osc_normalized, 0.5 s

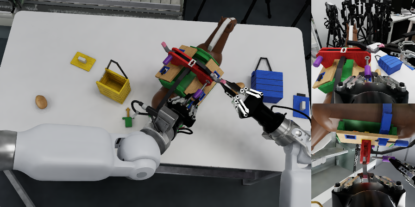R 551 -216 293, 56 80 23, -80 59 -11, 10. L 518 -145 262, 70 -50 -50, -58 -81 0, 15. Camera 184 -41 1081, 35 1 -94, 4 -100 0

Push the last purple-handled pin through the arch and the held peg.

[0.012, -0.009, -0.009, 0.085, 0.118, 0.002, 1.00, 0.000, 0.000, 0.000, 0.000, 0.000, 0.000, 1.00]
